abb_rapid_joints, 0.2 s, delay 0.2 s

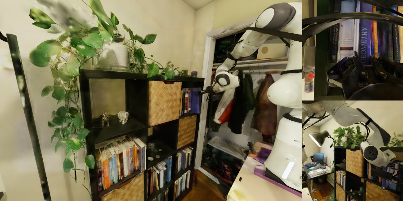R joints -38 7 3 -128 117 143 -139, 593 -316 -166, 92 1 -40, -1 100 0, 30. Camera 66 683 -46, 77 -61 -19, -61 -79 2
MoveAbsJ [-38.2,7.0,3.4,-128.1,117.4,143.4,-138.8], vmax, fine, tool0;
g_MoveTo 29.9;

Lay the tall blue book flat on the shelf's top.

MoveAbsJ [-37.8,6.1,3.5,-127.5,113.9,145.9,-134.6], vmax, fine, tool0;
g_MoveTo 0.0;
